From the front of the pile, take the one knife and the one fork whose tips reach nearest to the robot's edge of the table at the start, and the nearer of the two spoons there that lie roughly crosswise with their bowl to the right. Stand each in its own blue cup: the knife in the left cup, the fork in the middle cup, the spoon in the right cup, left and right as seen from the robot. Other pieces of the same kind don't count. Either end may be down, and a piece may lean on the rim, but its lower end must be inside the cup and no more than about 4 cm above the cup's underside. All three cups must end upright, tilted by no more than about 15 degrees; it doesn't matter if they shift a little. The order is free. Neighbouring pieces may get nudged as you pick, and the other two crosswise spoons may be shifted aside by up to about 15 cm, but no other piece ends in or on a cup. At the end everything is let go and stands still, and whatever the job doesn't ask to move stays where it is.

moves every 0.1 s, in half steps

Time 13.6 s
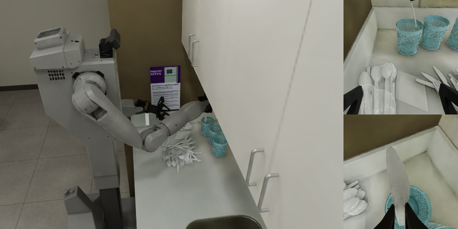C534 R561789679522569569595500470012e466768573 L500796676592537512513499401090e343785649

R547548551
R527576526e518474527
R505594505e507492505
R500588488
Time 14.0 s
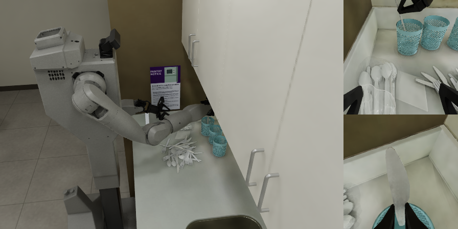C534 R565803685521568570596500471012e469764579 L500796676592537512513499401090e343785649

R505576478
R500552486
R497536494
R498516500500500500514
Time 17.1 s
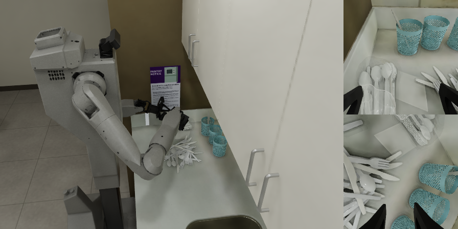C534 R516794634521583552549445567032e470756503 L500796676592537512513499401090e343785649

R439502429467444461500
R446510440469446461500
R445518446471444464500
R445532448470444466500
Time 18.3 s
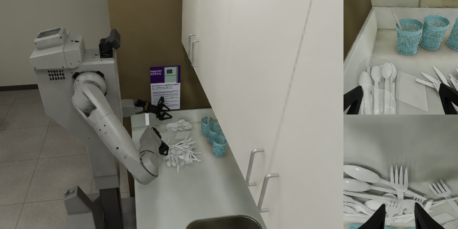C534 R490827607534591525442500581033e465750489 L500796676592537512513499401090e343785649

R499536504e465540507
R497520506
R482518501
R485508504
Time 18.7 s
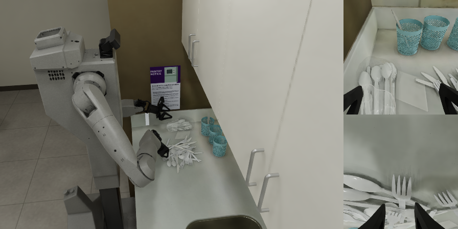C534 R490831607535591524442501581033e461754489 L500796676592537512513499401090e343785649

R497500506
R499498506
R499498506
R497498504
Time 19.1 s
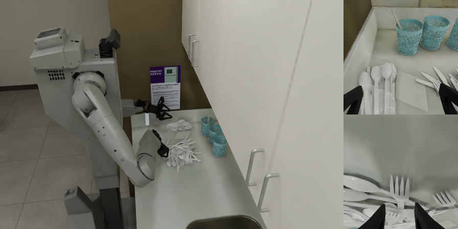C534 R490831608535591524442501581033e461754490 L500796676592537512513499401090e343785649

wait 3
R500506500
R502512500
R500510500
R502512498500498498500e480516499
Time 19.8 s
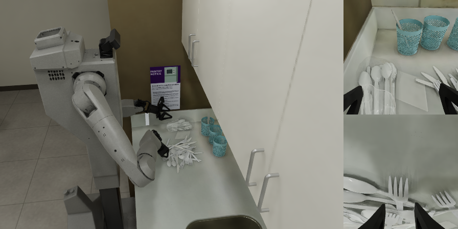C534 R490831608535590525441500581033e461755490 L500796676592537512513499401090e343785649

R502514498e478518499
R493520495
R489522494
R496516497
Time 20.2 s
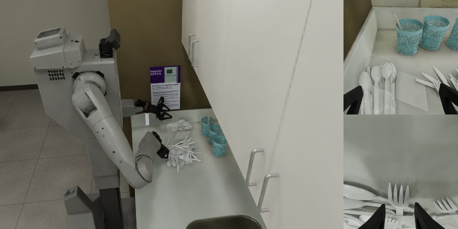C534 R490834608534590525441500580033e458757490 L500796676592537512513499401090e343785649

R500510498
R500512498
R500516500e486514502
R498514500500500500484e486514502
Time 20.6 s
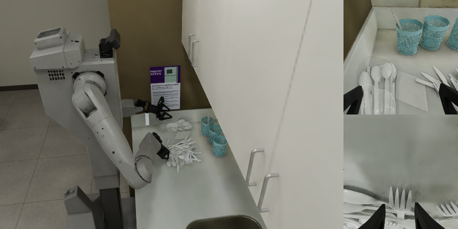C534 R491836608535590525441500581030e457758490 L500796676592537512513499401090e343785649

R492510497500500502484
R492506497498498502492
R496504497
R499504496
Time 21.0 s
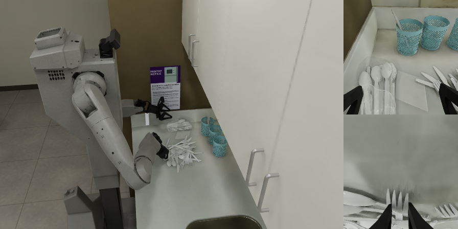C534 R491836608535590526440500580019e456759490 L500796676592537512513499401090e343785649

R496506497
R497506495
R498504498
R500504498
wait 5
R498494498500500500516
R499484496500502502516
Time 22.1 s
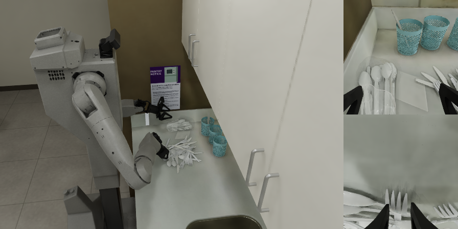C534 R490836608534591525440500580029e457758491 L500796676592537512513499401090e343785649

R495474493492500511510
R497464492485500518500
R506476501490500511500
R513494510497500504500
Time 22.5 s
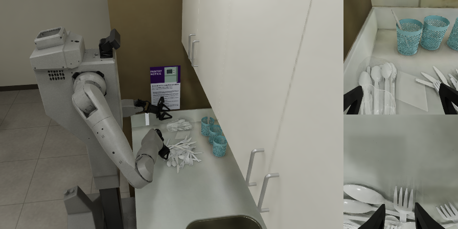C534 R489833606525595517441501581033e459758491 L500796676592537512513499401090e343785649

R501504510
R497502504
R501496504
R501494504
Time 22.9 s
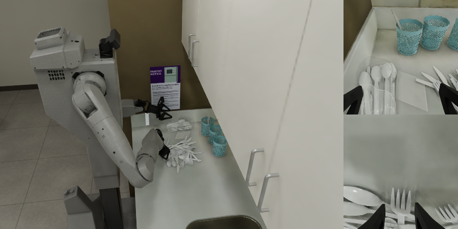C534 R489834606523596517441501581033e459758492 L500796676592537512513499401090e343785649

R501494504
R503494505
R501496504
R502496502
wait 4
R496504499
R494508499
R494512499
R498514500
R498516500
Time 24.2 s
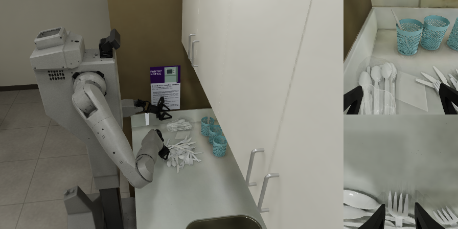C534 R489835606523596517440500580033e459758493 L500796676592537512513499401090e343785649

R500518498
R500512500e506496501
R498506500e508494501
hold
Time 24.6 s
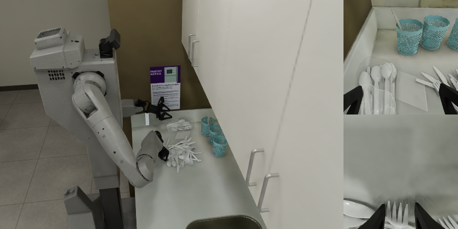C534 R488838606523596517440500580033e459758493 L500796676592537512513499401090e343785649

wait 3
R504500501
R508500501
R506500501500498498483
R502500500500498500483
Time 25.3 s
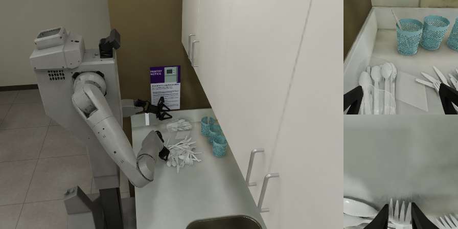C534 R489838607523596517440500580025e460758493 L500796676592537512513499401090e343785649

R500500498500500500491
R502500498500500500494
R500500498500500500494
R500500498500500500494
R500500498500500500504
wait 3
R498492500498500502500
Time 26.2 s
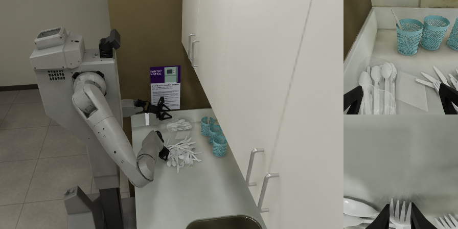C534 R489838607523596517440500580023e460758493 L500796676592537512513499401090e343785649

R498484498
R500480498495500505500
R500478500493500509500
R504476501493500509500
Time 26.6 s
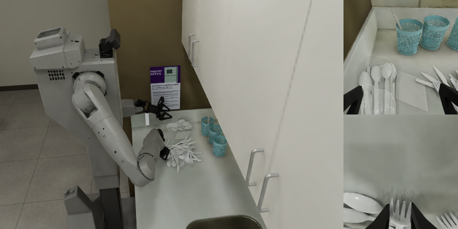C534 R488835605518598512441501581023e461757494 L500796676592537512513499401090e343785649

R503478505495498509500
R499480506493498509500e532480515
R499482504493500509500e536478515
R507478507493500507500
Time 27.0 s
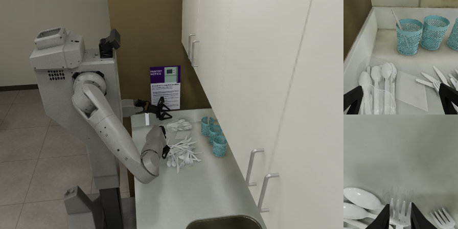C534 R487832605510599507440500580023e466754496 L500796676592537512513499401090e343785649

R513476506493500505500
R503482506493498509500
R501486504493498509500
R505484505493500509500e532478517
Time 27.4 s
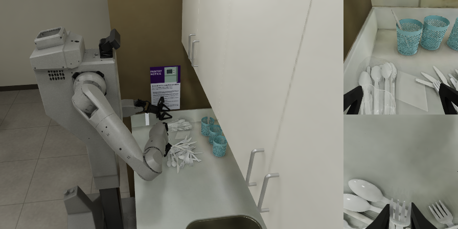C534 R487828605503600502440500580023e470753499 L500796676592537512513499401090e343785649

R505482505493500509500e534476517
R514478504493500507500
R513478506495500507500
R505482505493500509500
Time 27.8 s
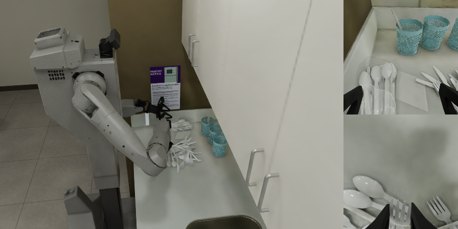C534 R488825606496600497440500580023e475749502 L500796676592537512513499401090e343785649

R505482505493500509500
R507480507493498507500
R505480505493498507500
R509474507493500509500
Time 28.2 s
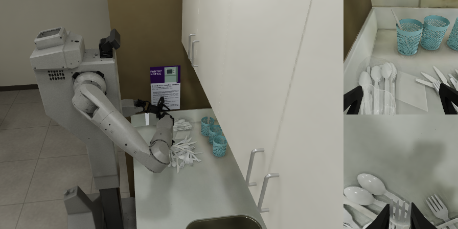C534 R488821606489599492440500580023e479746505 L500796676592537512513499401090e343785649

R511468510493500509500e537464523
R539442526494504497500e548452531
R565416541498508486500
R588400561504514474500
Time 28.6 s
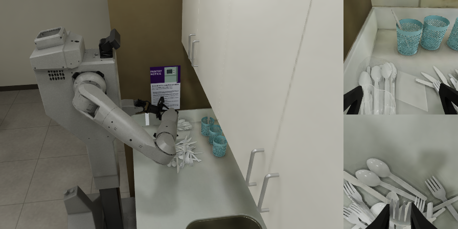C534 R496810611491599489444504583023e486739510 L500796676592537512513499401090e343785649

R594402566508516469500
R594418568513526465500e537458537
R596428568517534464500e530466534
R588444563523540465500
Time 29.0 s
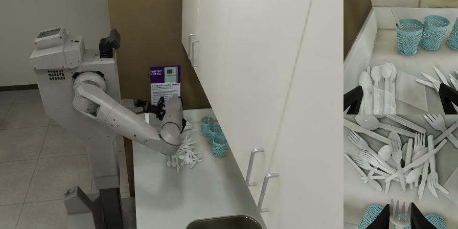C534 R515793624515599499465506593023e493733517 L500796676592537512513499401090e343785649

R581454560527544465500
R562478547525548469500
R549496539522548475500
R541500538519550478500
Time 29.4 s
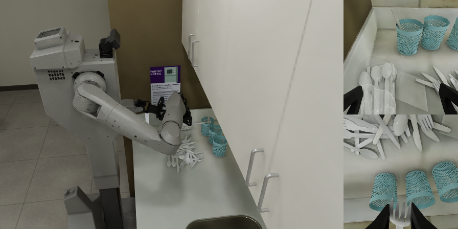C534 R530787633538592506500493600023e493736522 L500796676592537512513499401090e343785649

R543496536517554480500e504516547
R545492537516556486500e508510558
R545492537515558492500
R550488533518562502500
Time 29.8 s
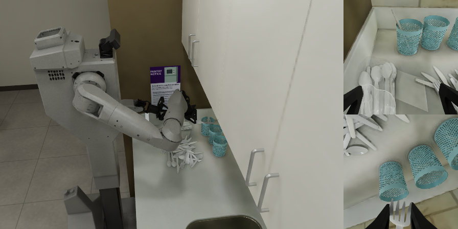C534 R540786638547588498540480589023e493739533 L500796676592537512513499401090e343785649

R548490531522564513500
R539492526528560528500
R534494519533554537500e501504535
R530492514539546540500e496508514
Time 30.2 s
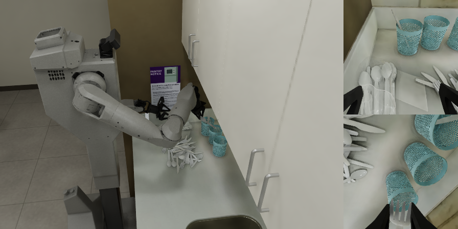C534 R548783644527596503577477560023e493742542 L500796676592537512513499401090e343785649

R536488505541542538500
R536484505550538535500
R524500503552534535500
R512510502554532536500
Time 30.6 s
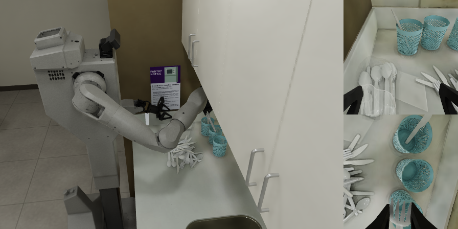C534 R557776645509593535594480528023e488749542 L500796676592537512513499401090e343785649

R512512502556532532500
R513506506559530526500
R512502512561530523500
R512502518564528519500
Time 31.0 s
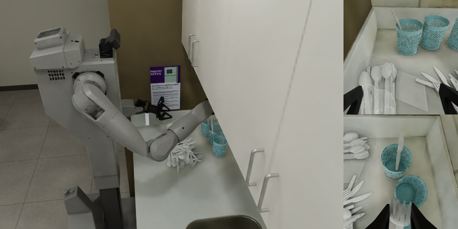C534 R563773645508572569599489500023e477762543 L500796676592537512513499401090e343785649

R513502520567528515500
R515504526559524512500e422568552
R514504530551522509500e435552558
R510508532531512506500
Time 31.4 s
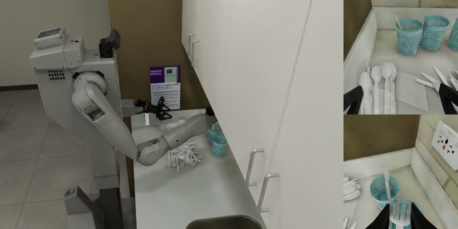C534 R568773647519543588598499480023e465773551 L500796676592537512513499401090e343785649

R504508531516504502500
R508496517508502499500
R505492505
R500496502
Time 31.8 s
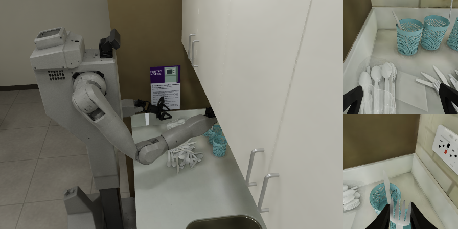C534 R569774651520539590598500479023e463774555 L500796676592537512513499401090e343785649

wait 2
R505498507
R512500514
R528506532
R540514546
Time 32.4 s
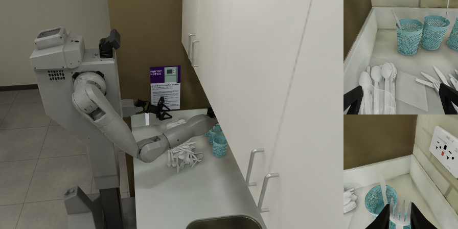C534 R573775653520538590598501478023e465772557 L500796676592537512513499401090e343785649

R530548543
R516576530
R505594511
R496604497
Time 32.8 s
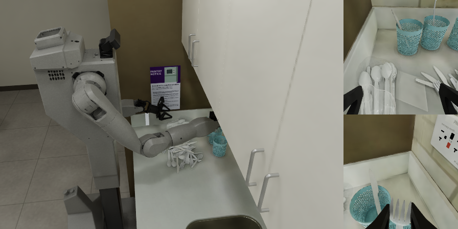C534 R576788659519538591598500479023e468770563 L500796676592537512513499401090e343785649

R495584493
R495572493e499502496
R494550499e503498494
R494536499
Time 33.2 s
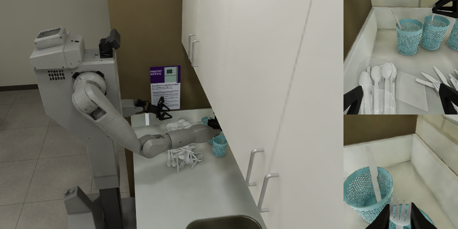C534 R574802658519538590598501479023e466771563 L500796676592537512513499401090e343785649

R503514494498500500514
R505500495500500500514
R505498497500500500510
hold
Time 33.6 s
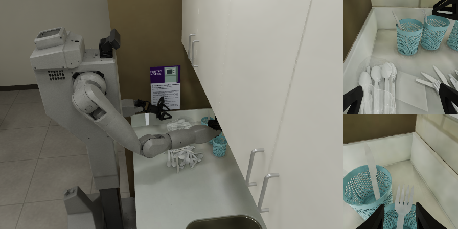C534 R575802658519539590598500479036e467770563 L500796676592537512513499401090e343785649

hold
hold
hold
hold
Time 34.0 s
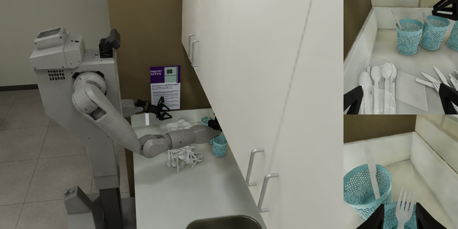C534 R575802658519539590598500479036e467770562 L500796676592537512513499401090e343785649

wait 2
R497494492
R496488483
R489478462
R481470447
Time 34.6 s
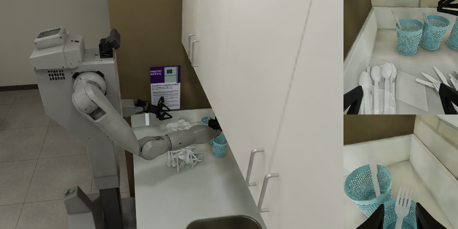C534 R574798653519538590598500479036e465772558 L500796676592537512513499401090e343785649

R461464430496500499500
R447462418
R427474413488500498500
R415494411480500497500
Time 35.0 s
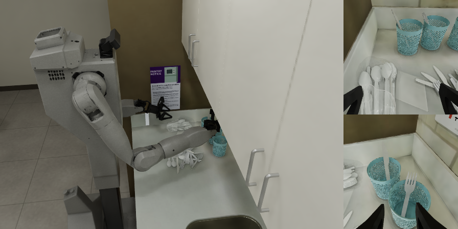C534 R564789638520543588598498479036e457778543 L500796676592537512513499401090e343785649

R413518417468504500493
R416534424457510502493
R433530442456518508494
R451520457460520511500
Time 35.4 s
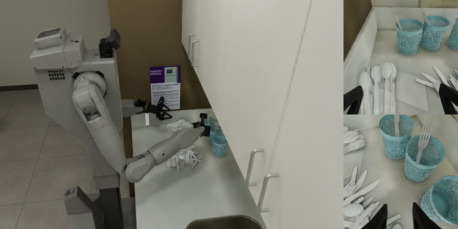C534 R549796623524567570596496471029e448781527 L500796676592537512513499401090e343785649

R470512472468518510500
R479504477475516509500
R490502482483512506500
R497500490492506501500
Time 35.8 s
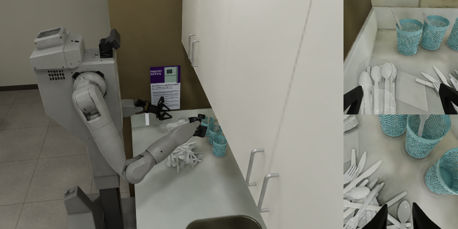C534 R545797620526578557593497462028e447781526 L500796676592537512513499401090e343785649

R499502492494504501500
R495506491491506505500e445544605
R484510500491510509500e432548640
R464522511488508514500e432540642
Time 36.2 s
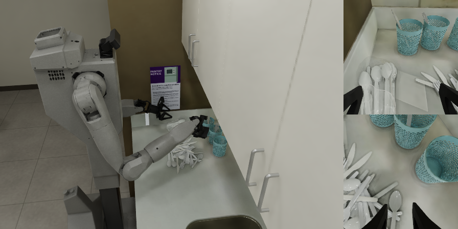C534 R547798615527583549591495459028e442785537 L500796676592537512513499401090e343785649

R464528499486512516495e438530629
R472530484484514516495e448520610
R469554461479514517495e454514568
R461580448477510519500
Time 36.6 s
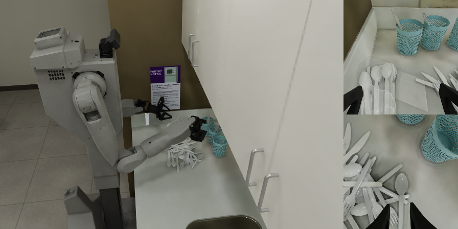C534 R542805609522591536588498452022e434789553 L500796676592537512513499401090e343785649

R464598442482504516500
R473610434486502512500e454512508
R483598449491502509500e455510530
R482584485495502505500
